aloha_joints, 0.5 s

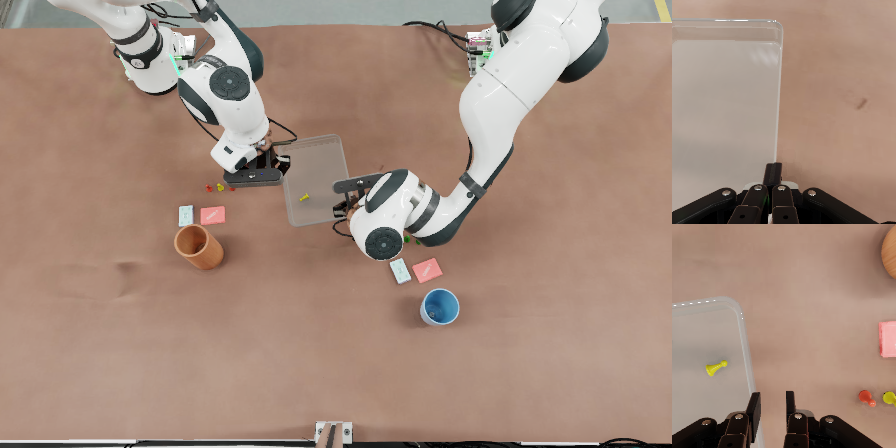R joints 19 15 23 -130 -12 147 48, 399 -155 99, 5 3 -100, 5 -100 -2, 25. L joints -20 58 -26 -76 -6 105 132, 426 60 30, -60 -13 -79, -21 98 0, 2. Camera 866 32 1037, -35 -2 -94, 0 100 -2
[-0.342, 1.005, -0.451, -1.324, -0.104, 1.838, 2.311, 0.03, 0.337, 0.265, 0.396, -2.272, -0.201, 2.562, 0.845, 0.28]

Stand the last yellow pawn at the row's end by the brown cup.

[-0.342, 1.005, -0.451, -1.324, -0.104, 1.838, 2.311, 0.00, 0.577, 0.431, 0.220, -2.053, -0.149, 2.510, 1.898, 0.27]
